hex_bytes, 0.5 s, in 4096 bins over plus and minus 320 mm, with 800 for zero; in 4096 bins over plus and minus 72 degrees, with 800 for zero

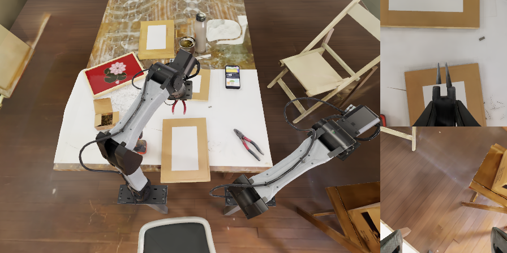R 452 629 276, 55 77 32, 62 -12 -77, 76. L -52 652 484, 5 89 45, 100 -2 -6, 18. Camera 933, -2 89 46, 100 2 0

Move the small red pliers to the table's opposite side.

8008008008008008003CD8274007CB88F8146D1FFF
